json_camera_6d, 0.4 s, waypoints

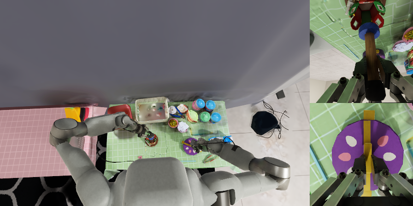R 283 328 1411, -26 21 94, 41 -86 30, 12. L -22 234 1321, 64 45 62, 29 -89 35, 17. Camera 1486, -1 -36 -93
{"right": {"position": [0.283, 0.328, 1.411], "rotation": [-0.874, -0.466, -0.139, 0.410, -0.860, 0.305], "gripper": 0.012}, "left": {"position": [-0.022, 0.234, 1.321], "rotation": [-0.707, 0.044, 0.706, 0.291, -0.892, 0.347], "gripper": 0.017}}

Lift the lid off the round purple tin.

{"right": {"position": [0.282, 0.325, 1.402], "rotation": [-0.873, -0.467, -0.138, 0.410, -0.859, 0.307], "gripper": 0.000}, "left": {"position": [-0.049, 0.199, 1.299], "rotation": [-0.745, 0.184, 0.641, 0.094, -0.922, 0.375], "gripper": 0.000}}
